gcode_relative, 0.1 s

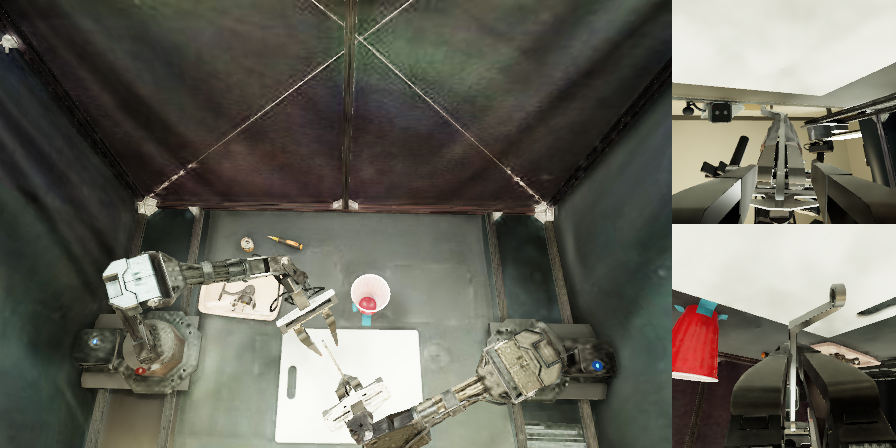R -74 -8 105, 60 23 -77, -51 85 -13, 5. L -3 38 144, -71 -49 -50, 52 -85 10, 37. Camera -219 12 1239, 44 1 -90, 2 -100 0

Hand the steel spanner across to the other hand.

T1 G91 G1 X0.0 Y0.0 Z0.0 A0.0 B0.0 C0.0 S0.0
T2 G91 G1 X0.0 Y0.0 Z0.0 A0.0 B0.0 C0.0 S0.0
